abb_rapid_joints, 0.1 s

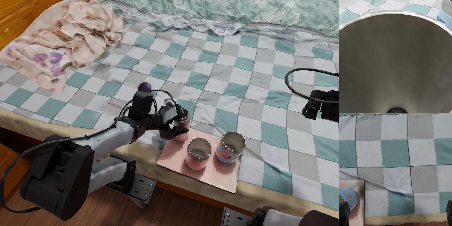R joints -13 77 98 -84 -7 -12, 273 -274 305, 47 0 -88, 0 -100 0, 98. L joints -2 59 16 4 48 32, 248 96 108, 50 -76 -41, -84 -54 -2, 62. Camera -113 8 699, 54 21 -82, 35 -94 -1
T_ROB_R: MoveAbsJ [-13.2,76.5,97.7,-83.9,-6.6,-11.6], vmax, fine, tool0;
T_ROB_R: g_MoveTo 97.8;
T_ROB_L: MoveAbsJ [-2.0,58.8,16.5,4.4,48.0,31.5], vmax, fine, tool0;
T_ROB_L: g_MoveTo 61.7;

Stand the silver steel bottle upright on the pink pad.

T_ROB_R: g_MoveTo 98.2;
T_ROB_L: MoveAbsJ [-1.9,58.9,15.4,3.9,48.5,32.0], vmax, fine, tool0;
T_ROB_L: g_MoveTo 27.6;
